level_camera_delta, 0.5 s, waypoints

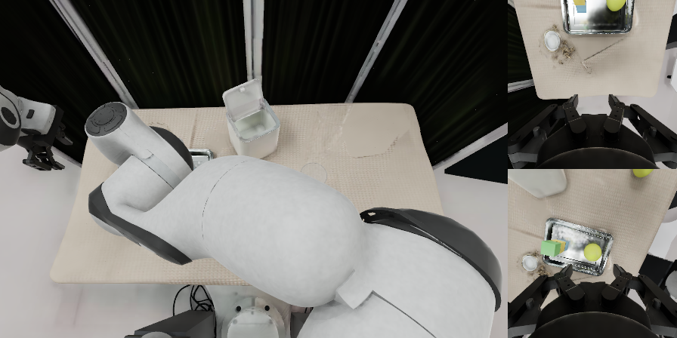R -233 688 236, 0 100 -1, 25 -1 -97, 85. L -516 651 321, 0 100 0, -2 0 -100, 64. Camera 853, -1 92 39, 100 1 0

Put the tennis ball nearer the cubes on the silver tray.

R498502502500500500501 L500500500500500500499
